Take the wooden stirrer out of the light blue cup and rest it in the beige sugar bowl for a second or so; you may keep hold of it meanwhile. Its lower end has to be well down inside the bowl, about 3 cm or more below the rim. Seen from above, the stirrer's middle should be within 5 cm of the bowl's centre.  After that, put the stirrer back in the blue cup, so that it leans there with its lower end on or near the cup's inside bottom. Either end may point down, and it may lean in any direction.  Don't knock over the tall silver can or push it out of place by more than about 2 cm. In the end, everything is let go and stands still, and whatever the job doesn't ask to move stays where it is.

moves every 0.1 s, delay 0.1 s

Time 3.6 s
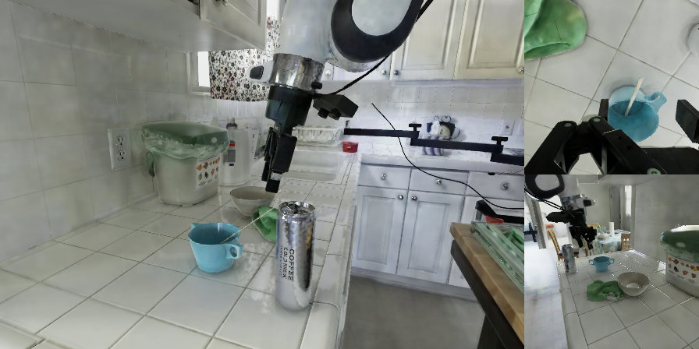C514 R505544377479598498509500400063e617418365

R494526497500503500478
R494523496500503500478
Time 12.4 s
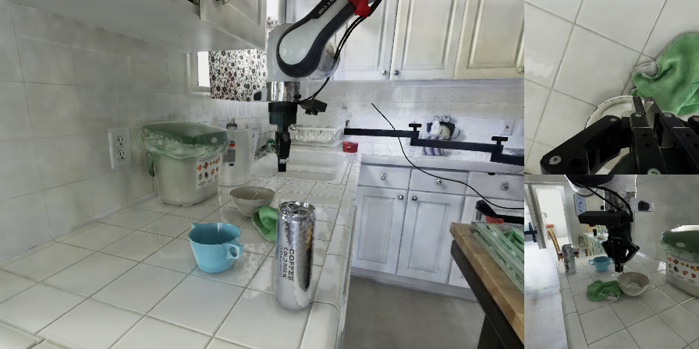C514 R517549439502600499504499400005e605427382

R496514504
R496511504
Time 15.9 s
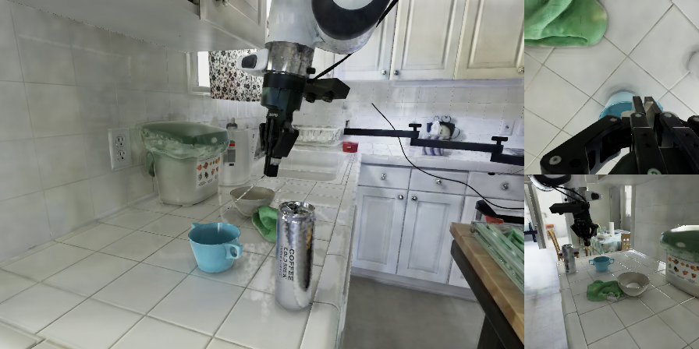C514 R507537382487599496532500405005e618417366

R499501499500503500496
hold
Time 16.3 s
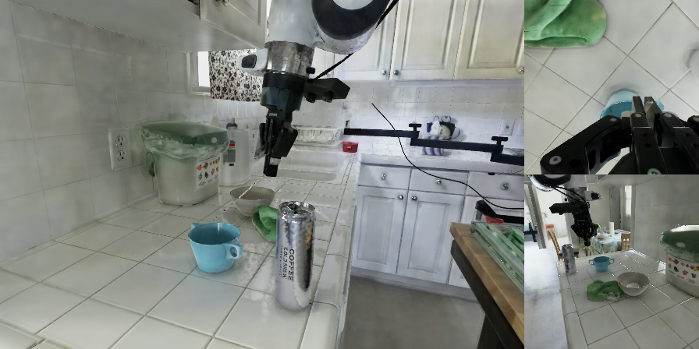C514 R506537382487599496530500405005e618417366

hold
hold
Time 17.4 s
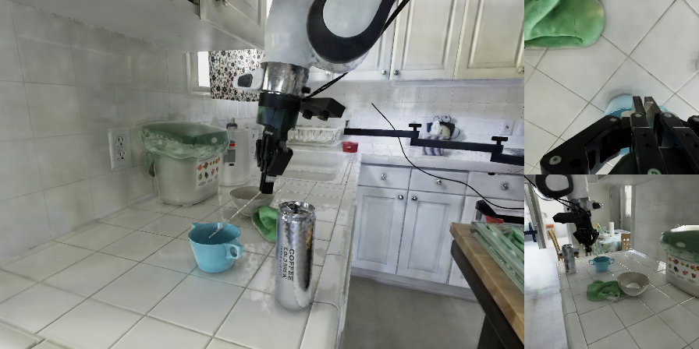C514 R505547381487599496529500404005e612420367

R488516499
R488514499
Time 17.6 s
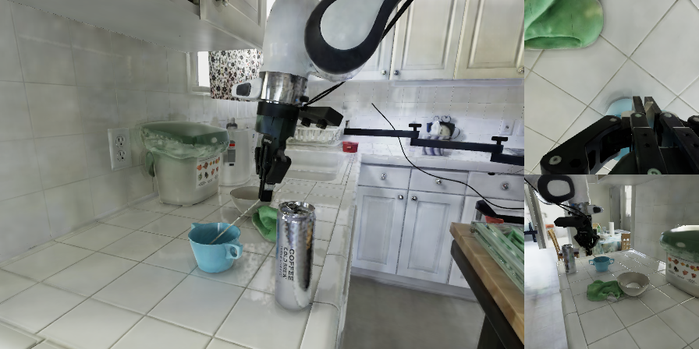C514 R504550381487599496529500404005e610421367

R489512499
R489510499
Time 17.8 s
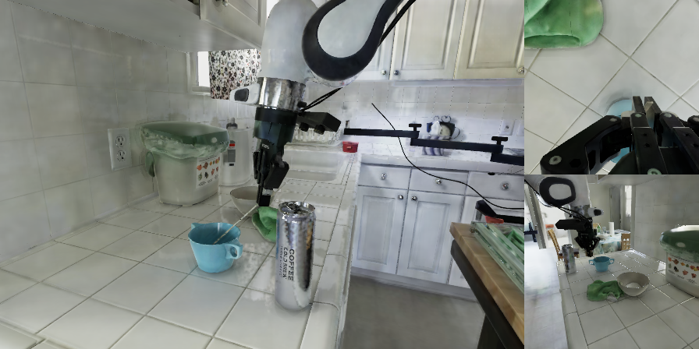C514 R503552380487599496529500404005e608422368

R490509499
R490508499
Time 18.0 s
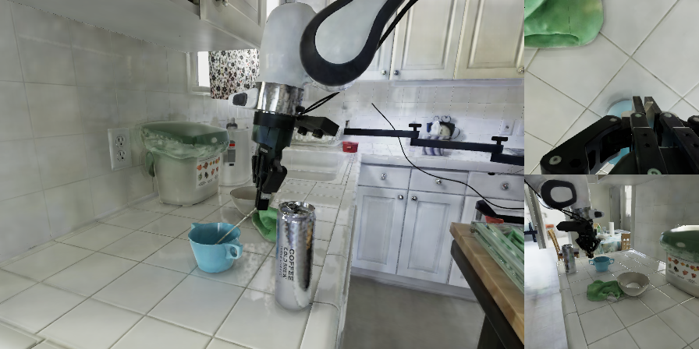C514 R502554380487599496529500404005e606423368

R491508499
R492507499
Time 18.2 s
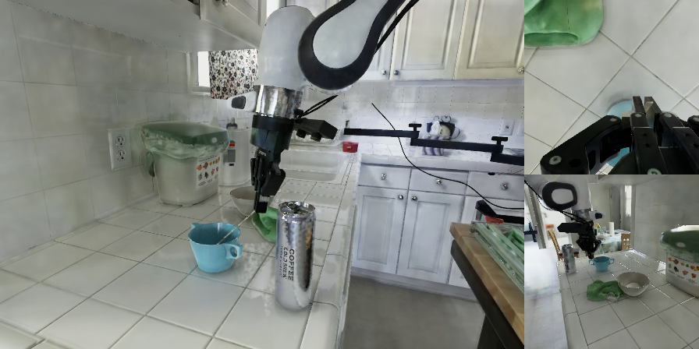C514 R502555380487599496529500404005e605423368

R493504499
R493502500
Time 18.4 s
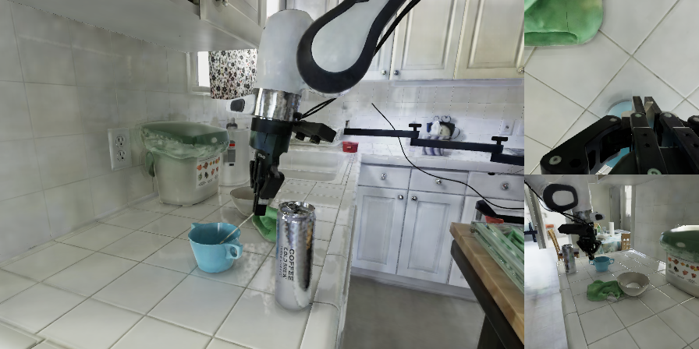C514 R501556380487599496529500404005e604424368

R494499500
R494499500
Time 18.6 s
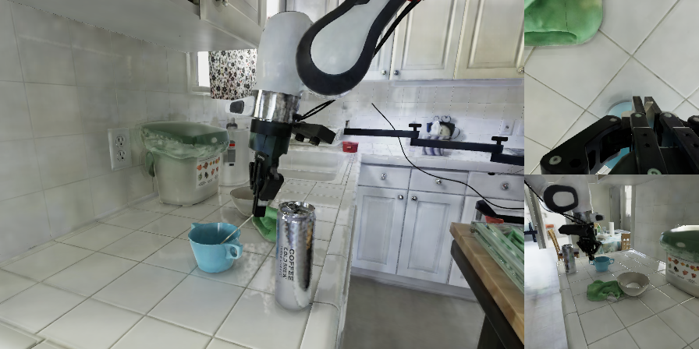C514 R501557380487599496529500404005e604424368

R495499500
R495499500
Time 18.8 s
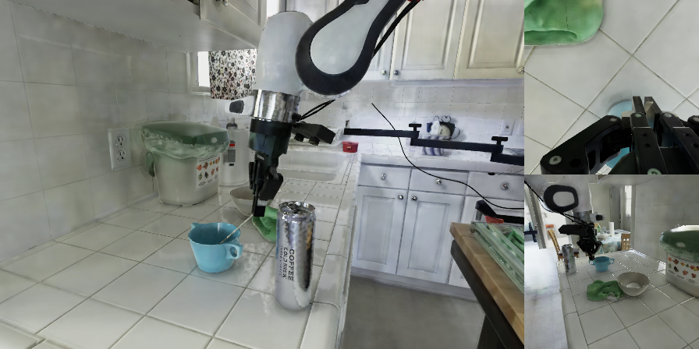C514 R501557380487599496529500404005e604424368

R496499500
R498500500
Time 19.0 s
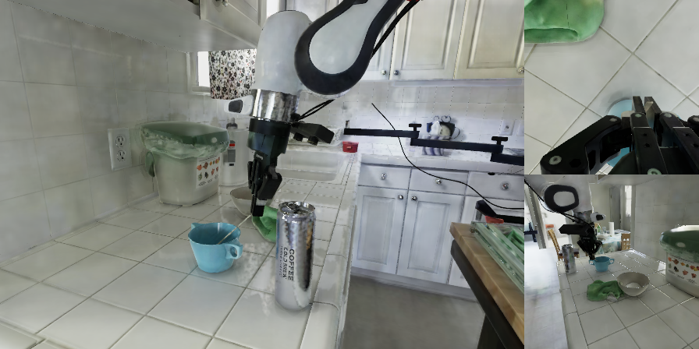C514 R500556380487599496529500404005e604424368

hold
hold
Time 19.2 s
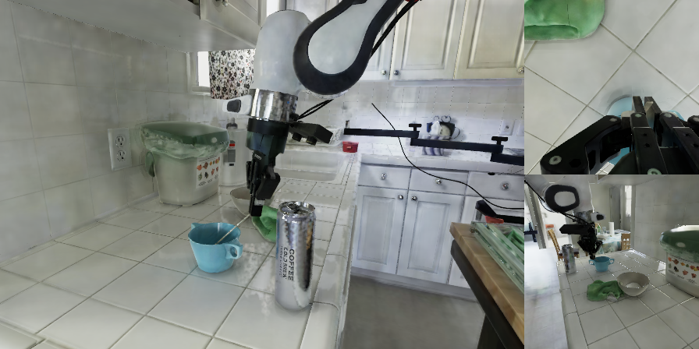C514 R499557380486599496529500404005e603425368

hold
hold
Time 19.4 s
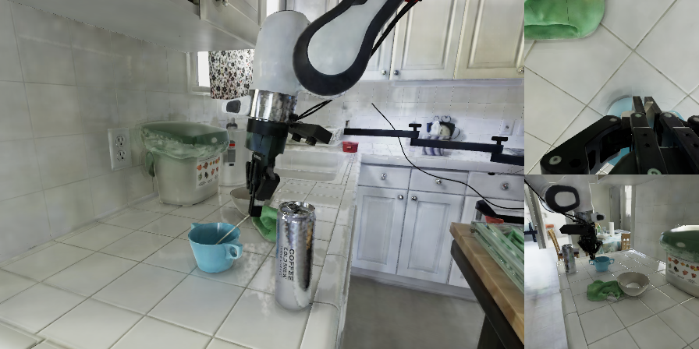C514 R499557380487599496529500404005e603425368

hold
hold
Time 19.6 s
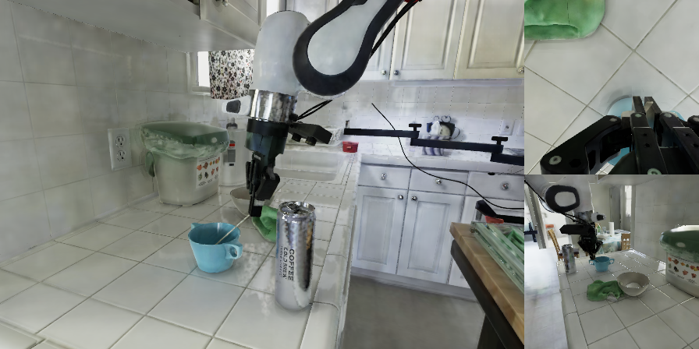C514 R499557380487599496529500404005e603425368

hold
hold
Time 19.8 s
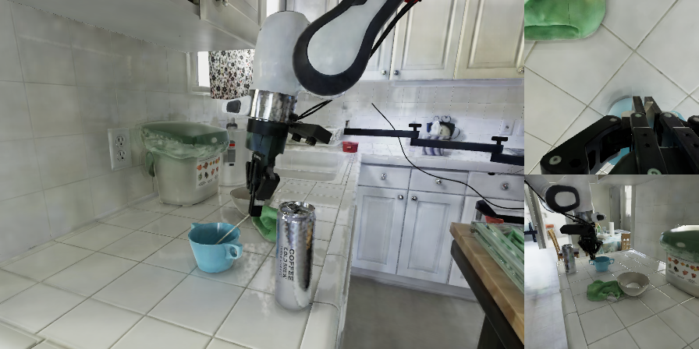C514 R499557380487599496529500404005e603425368

hold
hold
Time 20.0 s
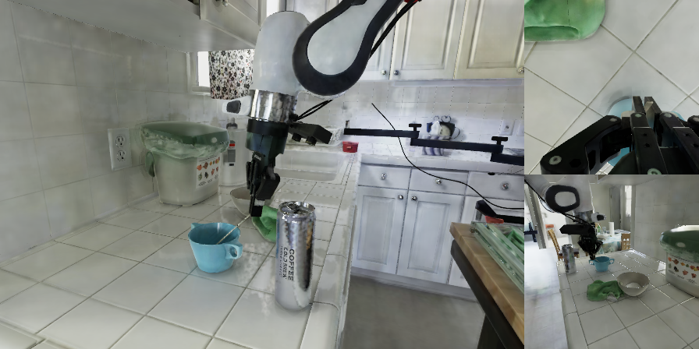C514 R500557380487599496529500404005e603425369

hold
hold
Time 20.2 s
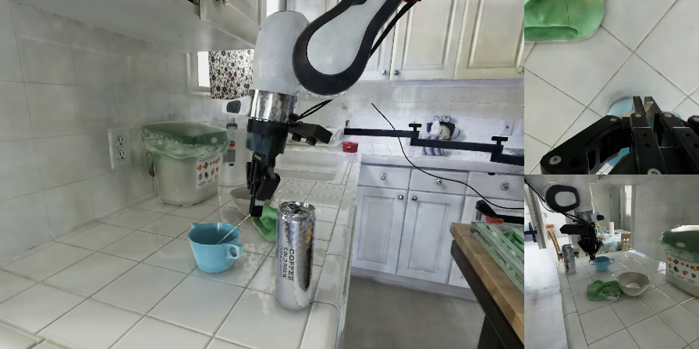C514 R500557380487599496529500404005e603425369

R500499500500500500526
R500499500500500500526
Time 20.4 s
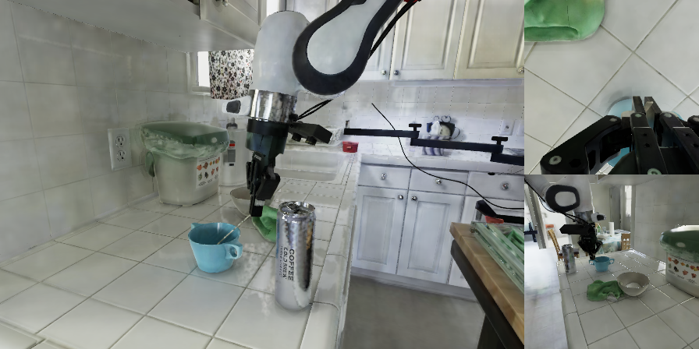C514 R500557380487599496529500404006e603425369

R500499500500500500524
R500499500500500500515
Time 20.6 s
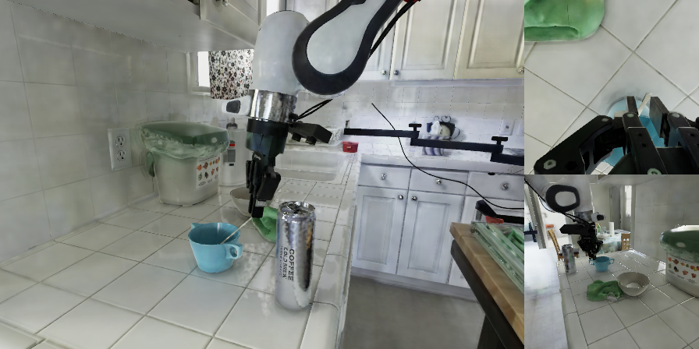C514 R500557380487599496529500404020e603425369

R501499500500500500506
hold
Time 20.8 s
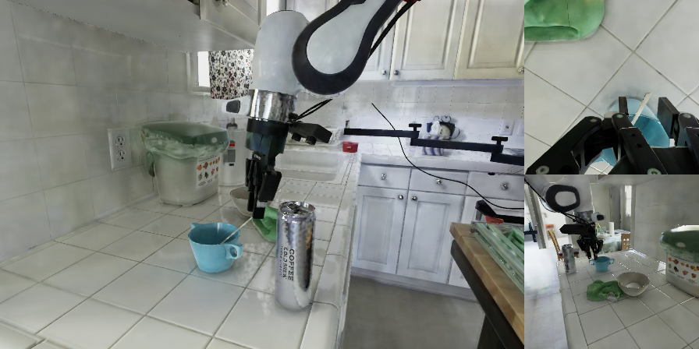C514 R500557380487599496529500404031e603425369

hold
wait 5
R502489500500500500515
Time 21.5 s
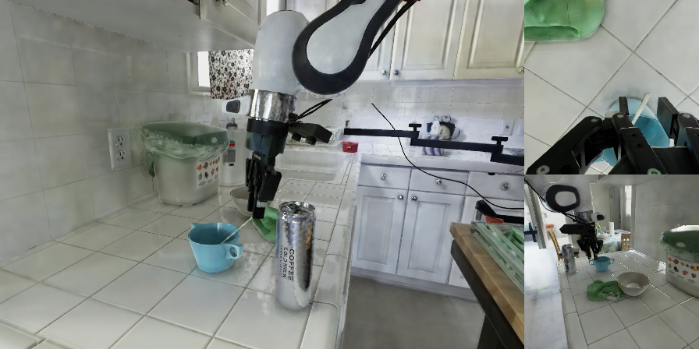C514 R500557380487599496529500404030e603425369

R503478501500500500515
R505461502500500500536
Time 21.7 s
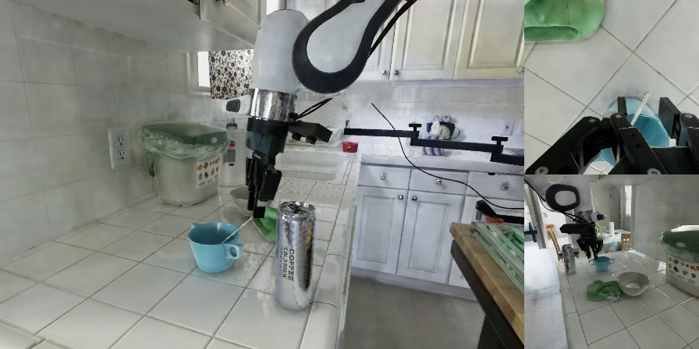C514 R500556380487599496529500404038e604424368

R507449502500500500527
R507448502500500501539
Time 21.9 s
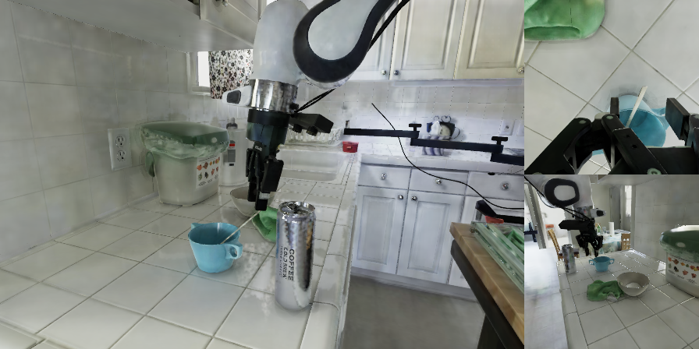C514 R500551380488599496529499404048e607423368

R507452502500500501534
R506470501500500500525
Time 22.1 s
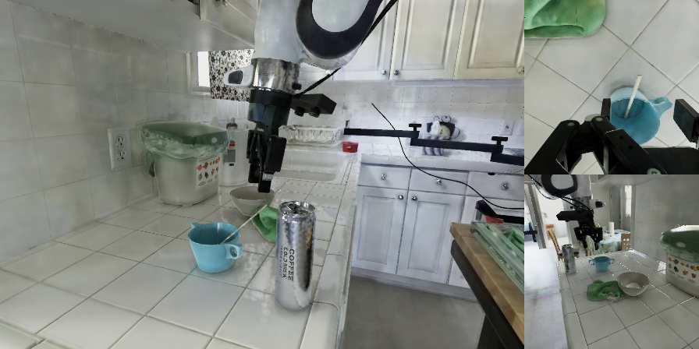C514 R501542381487599496529500404064e612420367

R504487500500500500516
R502499500500500500508
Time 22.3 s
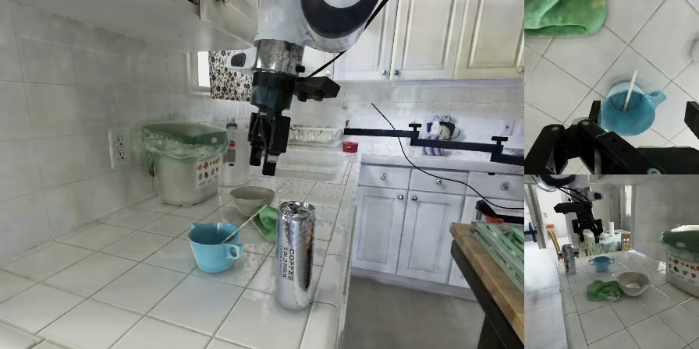C514 R502536381487599496529500404081e615419366

R501505500
R500506500
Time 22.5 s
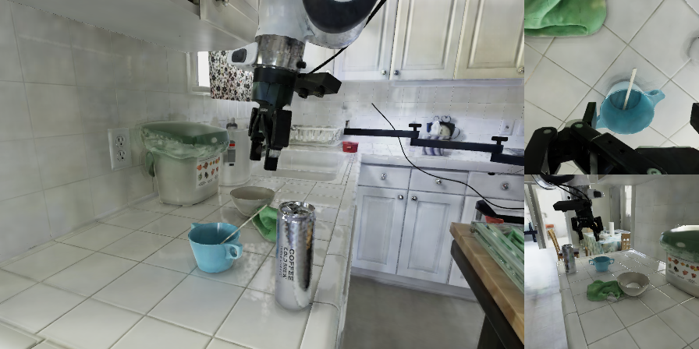C514 R502535381487599496529500404085e616418366

R500505500
R499505500
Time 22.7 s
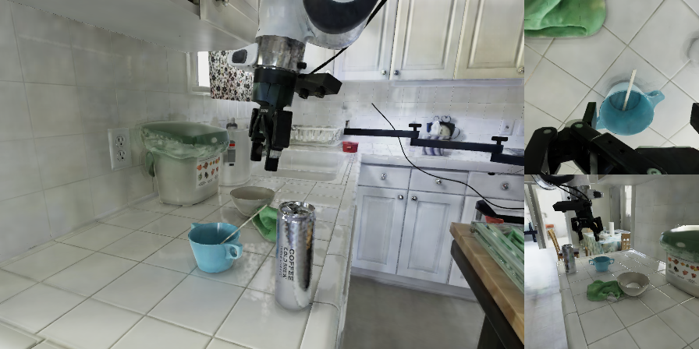C514 R502536381487599496529500404085e616418366

R499504500
R498503500
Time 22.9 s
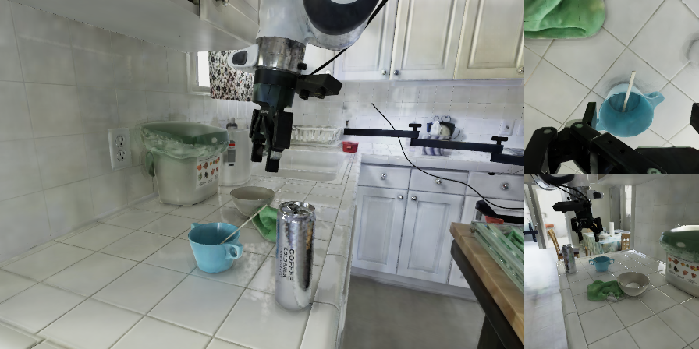C514 R503536381488599496529500404085e616418366

R497501500
R497500500
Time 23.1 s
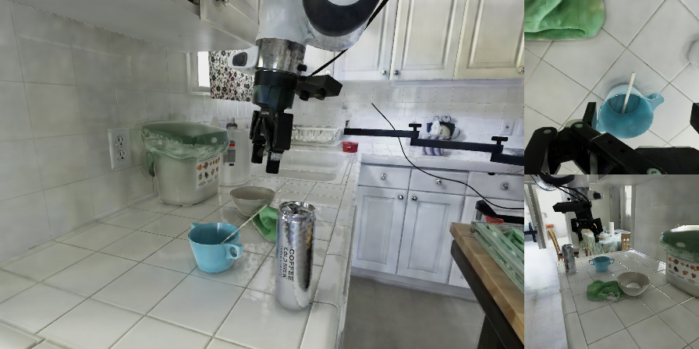C514 R503537381488599496529499404085e616418366

R497500500
R497499500
R497500500
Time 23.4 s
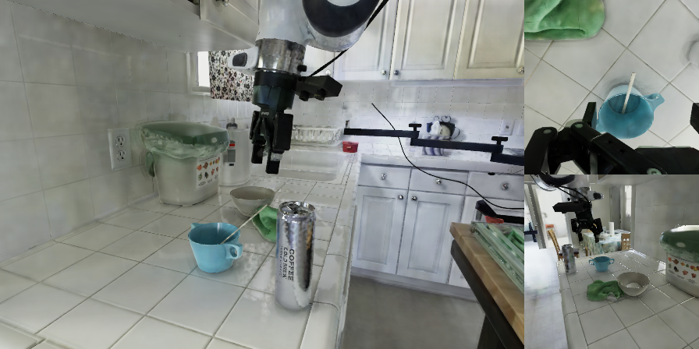C514 R503537381488599496529499404085e616418366

R498500500
hold
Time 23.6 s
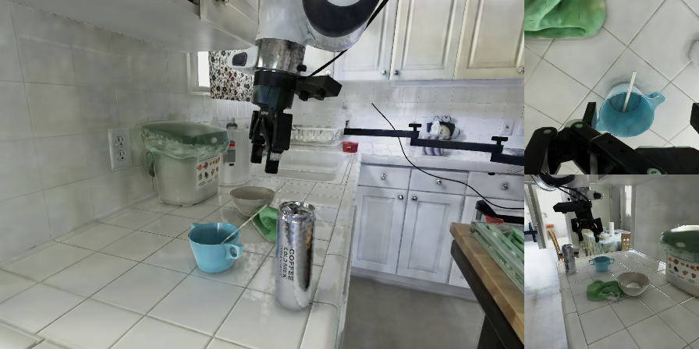C514 R502537381487599496529500404085e616418366

hold
hold
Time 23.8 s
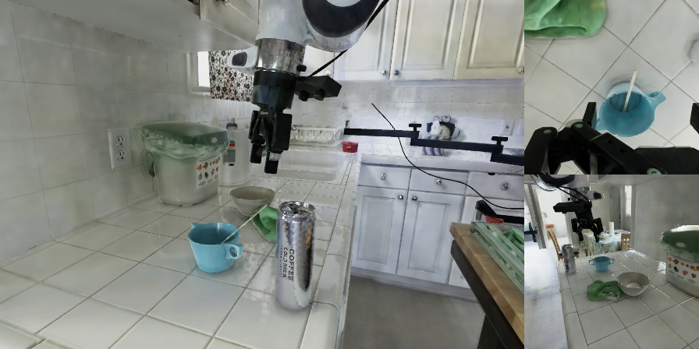C514 R502537381487599496529500404085e616419366

hold
hold
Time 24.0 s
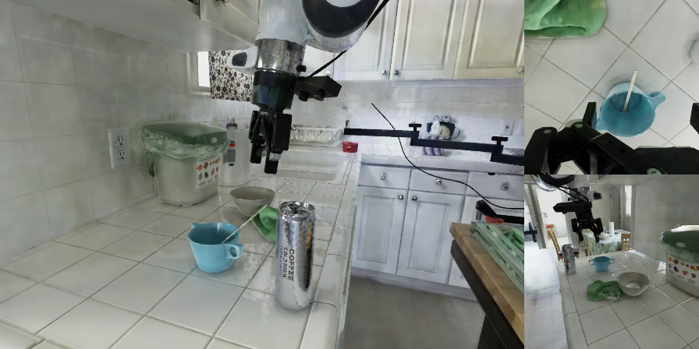C514 R502537381487599496529500404085e616419366

hold
hold
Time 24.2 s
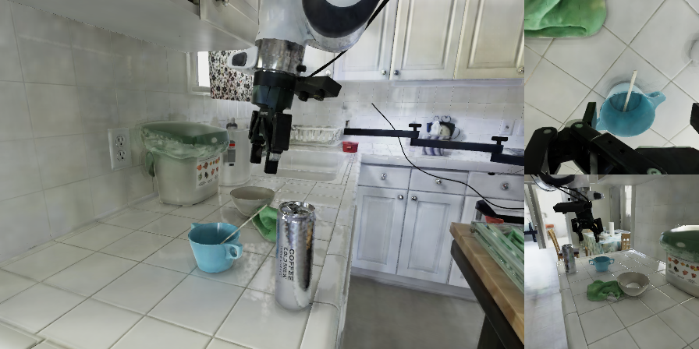C514 R502537381487599496529500404085e616419366

hold
hold
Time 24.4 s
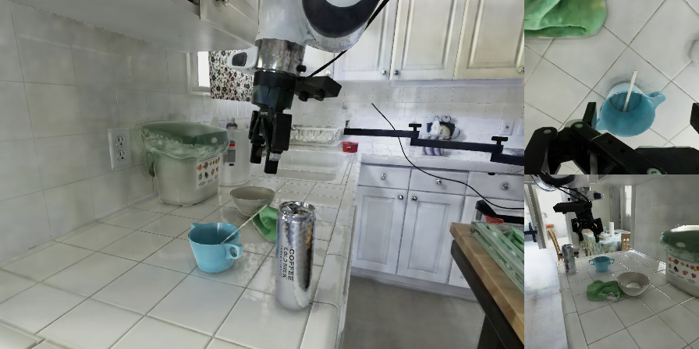C514 R502537381487599496529500404085e616419366

hold
hold
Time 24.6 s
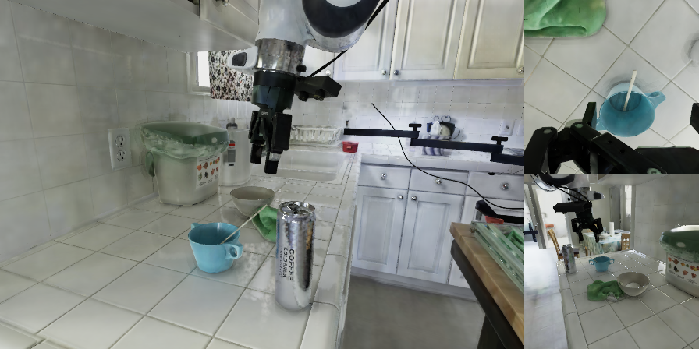C514 R502537381487599496529500404085e616419366

hold
hold
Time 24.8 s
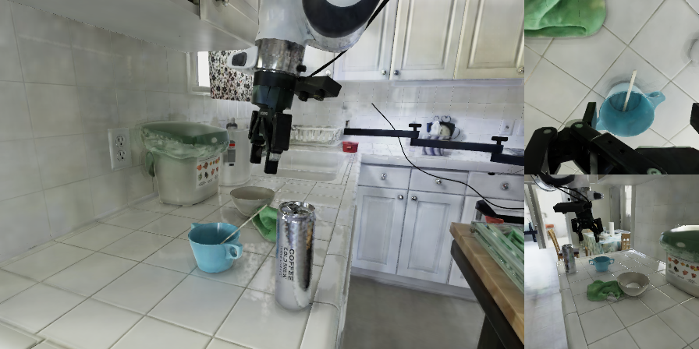C514 R502537381487599496529500404085e616419366

done
